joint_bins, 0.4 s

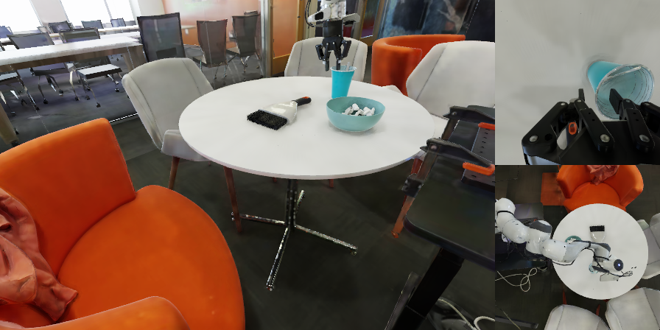R joints -42 67 26 -56 -29 109 -107, 645 -361 116, -15 2 -99, -99 3 15, 44. Camera 186 618 359, 59 -58 -56, -73 -68 -6

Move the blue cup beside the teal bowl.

128 130 127 127 128 131 128 127
